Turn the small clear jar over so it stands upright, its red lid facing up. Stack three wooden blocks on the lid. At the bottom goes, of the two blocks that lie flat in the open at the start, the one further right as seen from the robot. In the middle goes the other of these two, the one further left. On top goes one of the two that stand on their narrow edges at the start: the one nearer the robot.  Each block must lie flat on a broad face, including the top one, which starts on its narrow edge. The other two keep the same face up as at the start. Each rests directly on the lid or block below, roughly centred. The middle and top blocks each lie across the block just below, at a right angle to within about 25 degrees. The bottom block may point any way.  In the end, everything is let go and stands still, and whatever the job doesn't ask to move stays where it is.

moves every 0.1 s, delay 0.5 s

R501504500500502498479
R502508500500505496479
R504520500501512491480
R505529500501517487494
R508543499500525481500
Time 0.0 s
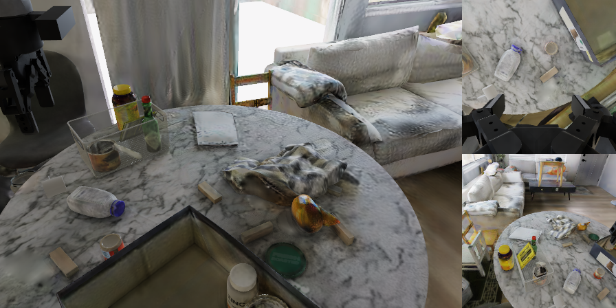C535 R416558364496600499518500402085

R509551498499530478500
R510559498496534475500
R510560497494534475500
R510561497490534476500
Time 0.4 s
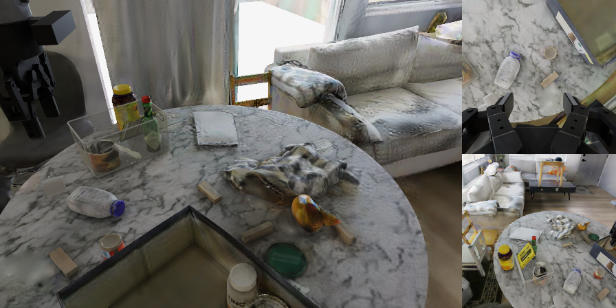C535 R418562365503600500509500400064

R510562496488534477500
R509561496485533479500
R508560495484532481500
R507550494488523487500
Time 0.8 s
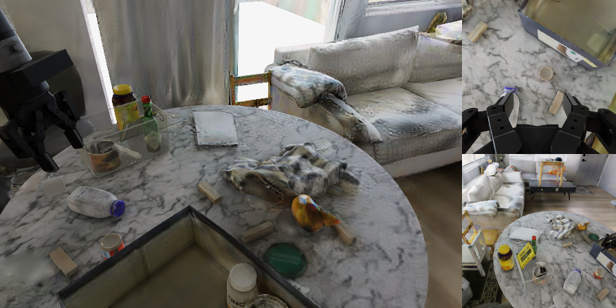C535 R422580364530595491472500404064

R507543494492515492500
R505528493496506497500
R503520494498503499500
R501508496
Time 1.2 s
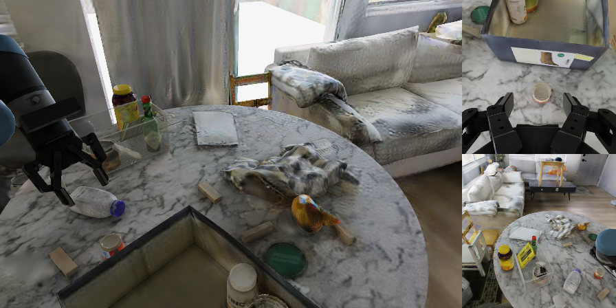C535 R426601363545580461435500424064

R499504497
R498501497
R499501497
R499502498
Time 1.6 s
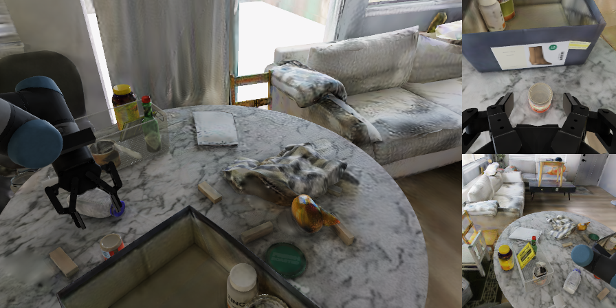C535 R429615362544571445422500437064

R499502498
R498501498
hold
hold
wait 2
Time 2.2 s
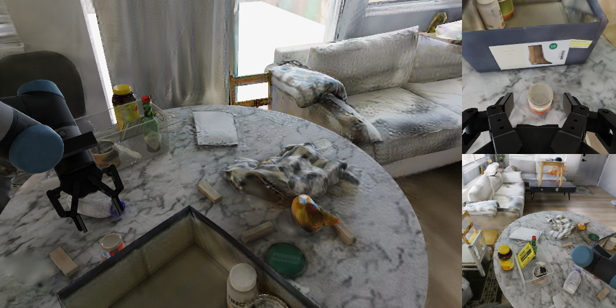C535 R429616361544571445422501437064

R501505499
R502510498
R505522494
R507531491
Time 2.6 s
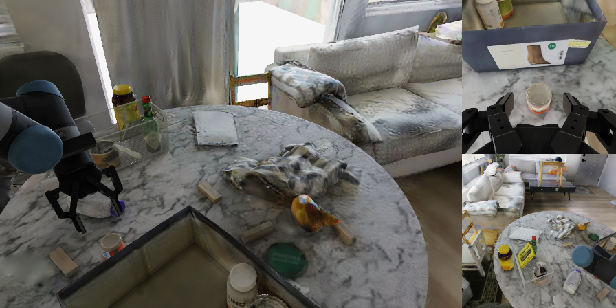C535 R429616361544571445422500438064

R508534490
R508530491
R506520493
R504514495
R502505498
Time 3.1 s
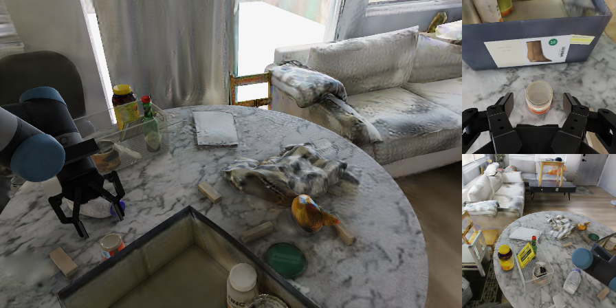C535 R430621360544571445422500437064

R501502499
hold
hold
R501500500499500500467
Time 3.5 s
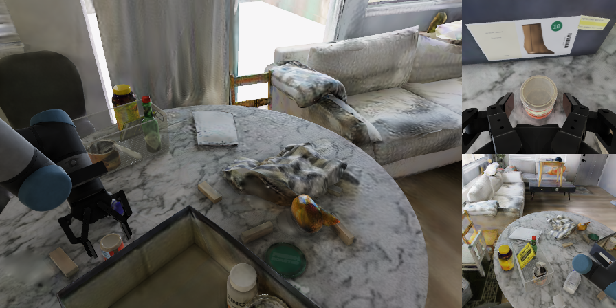C535 R432631357544571445422500437064

R500500500499500500467
R500499500499500500468
R500499500500499500483
R500494500500499500491
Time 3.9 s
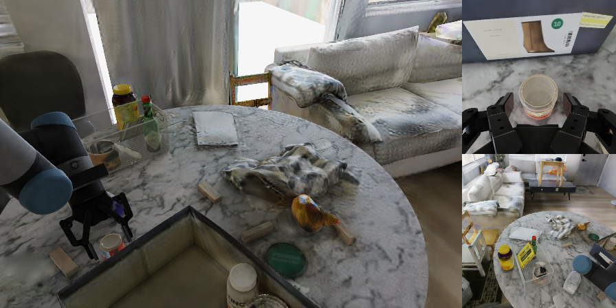C535 R432632356544571445422500437064

R500489500500500500491
R504483506505498504491
R508482511509495507490
R514483520516489514490
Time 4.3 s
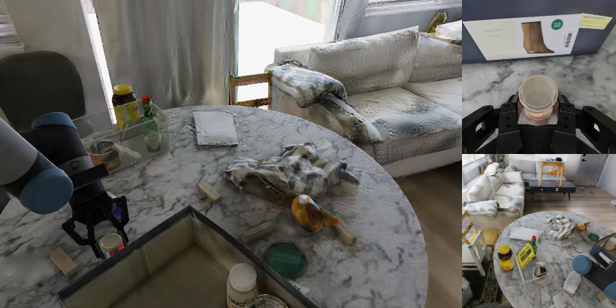C535 R432632356544571444422500437040

R516486524519486519490
R519488528522483525490
R519489529522483527490
R521490531521483528490
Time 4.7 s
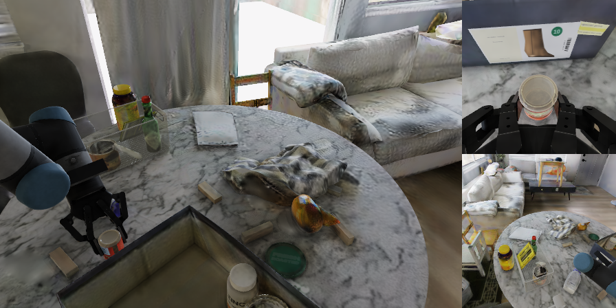C535 R433628357543573447423499436040

R521491531520483529490
R521492531518482531490
R520493530517482532490
R520494530514482533490
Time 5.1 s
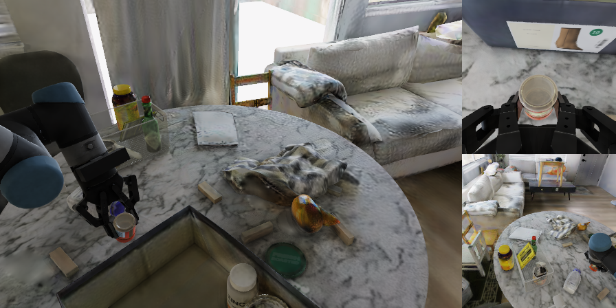C535 R438623365529592474436499423040

R520495530513483533490
R520496529510483534490
R520498528509484533490
R518505523506485529490
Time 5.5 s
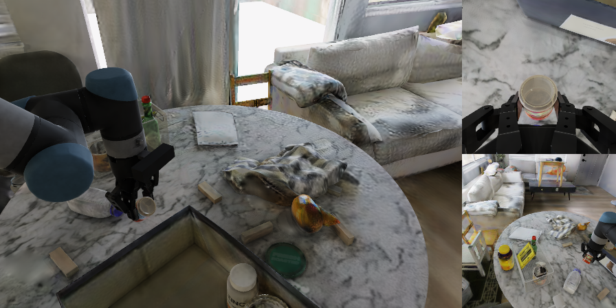C535 R446620376495600502455499411040

R515512520504488524490
R509523512502493515490
R504530507501496508490
R500528502
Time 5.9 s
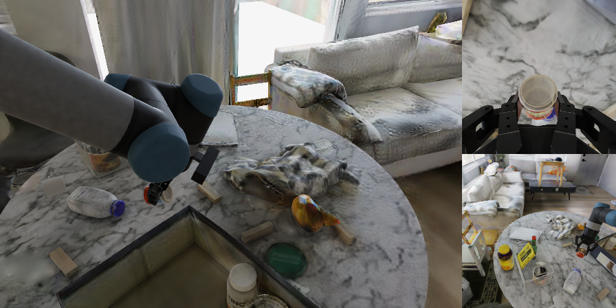C535 R452619387454588511475500403040

R501521501
R501509501
R500504501
hold
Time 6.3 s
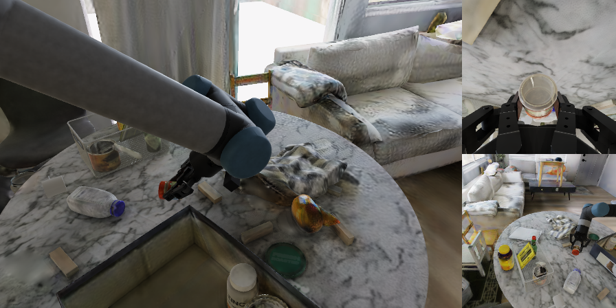C535 R457624393431572508489500401040

hold
hold
hold
R500501500
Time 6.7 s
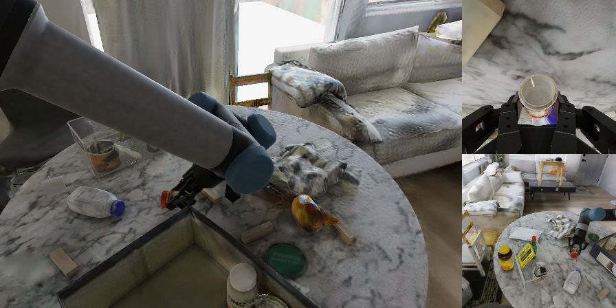C535 R458630393430571508490500401040

R500502500
R500503500
R500504500
R500504500
R499504500
R499504500
R499505500
R499505500
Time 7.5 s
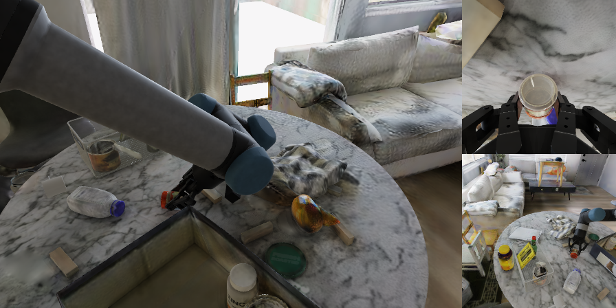C535 R458631393430571507490500401040

R500500500
hold
hold
hold
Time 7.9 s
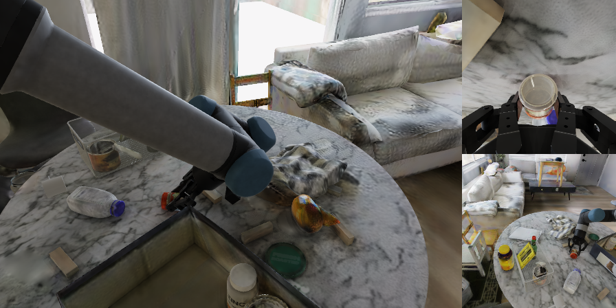C535 R458632393430571508490500401040

hold
R500501500500500500520
R499500500500500500520
R500500500499500496520
R500500500499500492511
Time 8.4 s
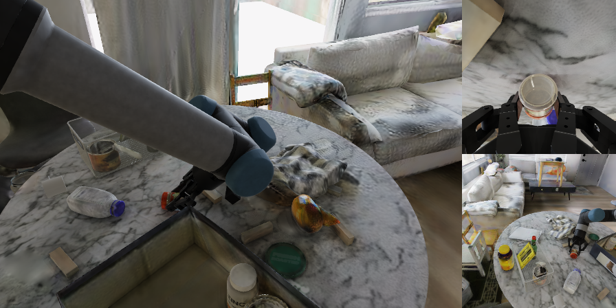C535 R458632393429571508490500401040

R501500500498500483500
R501500500498500477500
R501499500497500468500
R502499500497500463500
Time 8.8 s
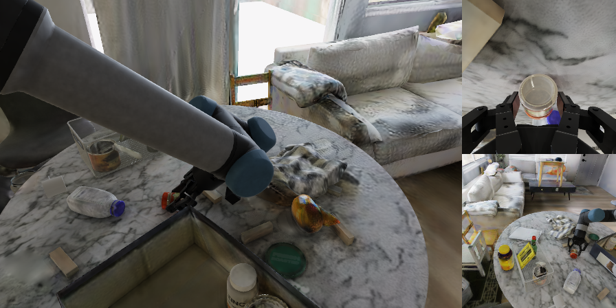C535 R458632393430571507490500401054

R502498499497500458500
R503498499497500455500
R502497500496500454500
R502498500496500454500
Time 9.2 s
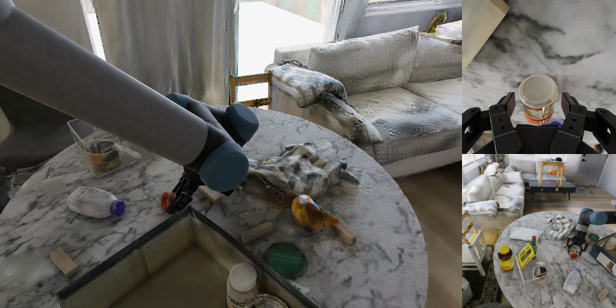C535 R458633393447584505490500401060

R502498500496500457500
R502498499497500459500
R501498500497500465500
R501499499498500469500
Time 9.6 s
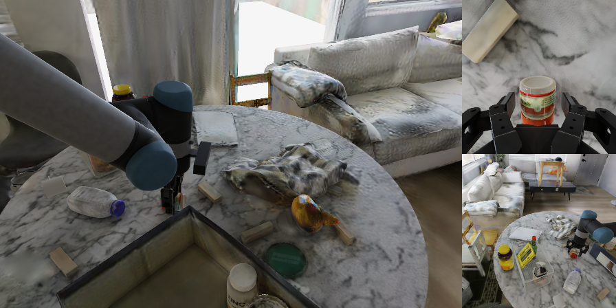C535 R458633393496600500490500401060

R501500500498500478500
R500500499499500484500
R500500500499500493500
hold
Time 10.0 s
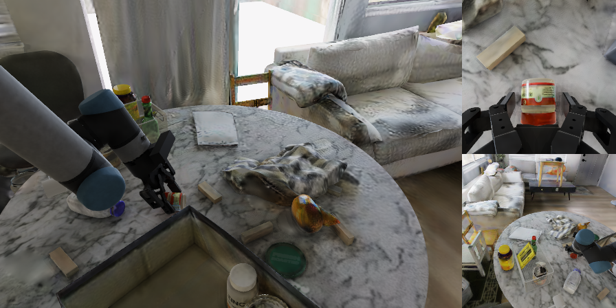C535 R459633393548588495490500401060

hold
hold
hold
R500499500500500500471
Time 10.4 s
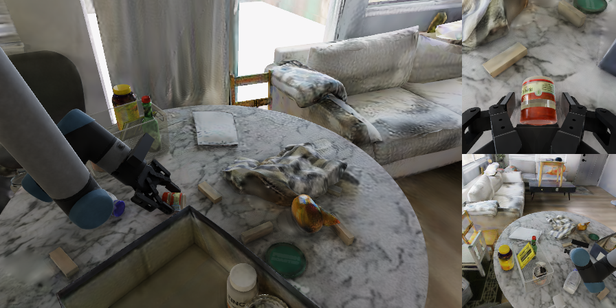C535 R460633393570571493490500401060

R500499500500500500471
R500498500500500500472
R500498500500500500486
R500497500500500504491
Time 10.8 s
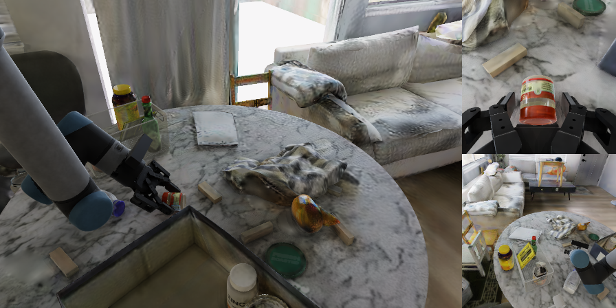C535 R459633393571571493490500401060

R500497500501500508491
R499494500502500517491
R499492500502500523490
R499489500503500532490
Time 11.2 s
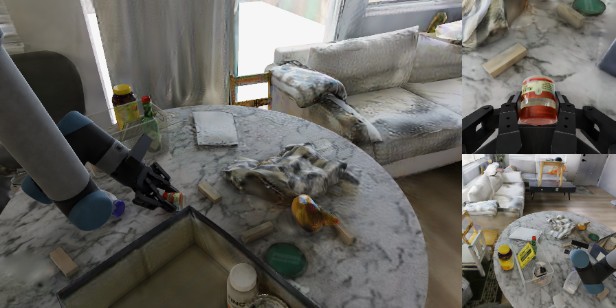C535 R459633393570571493490500401040

R500489501503501536490
R500490501504501541490
R500491501504501543490
R500494500505500545490
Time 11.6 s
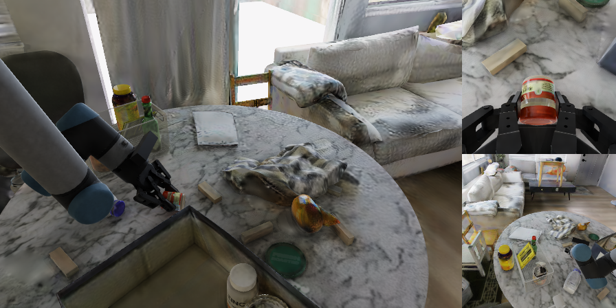C535 R459632393560580494490499400040

R501496501505500545490
R501500501504500543490
R501501500503500540490
R500503500503500535490
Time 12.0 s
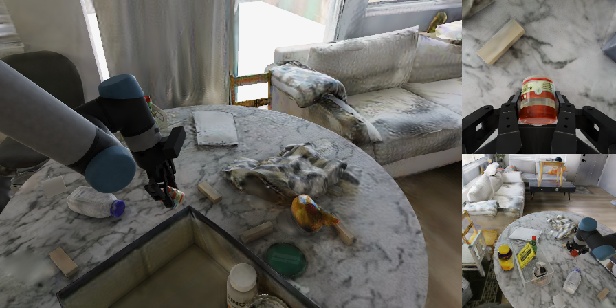C535 R458629393517598497490499401040

R500504500503500531490
R501505500502501522490
R501505500501501515490
R501505500501500506490
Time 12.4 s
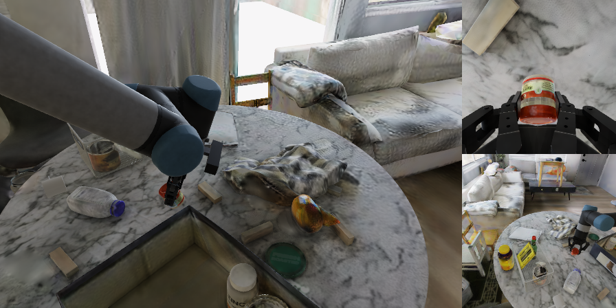C535 R458628393463593503490500400040

R501505500
R501504499
R501505499
R500505499
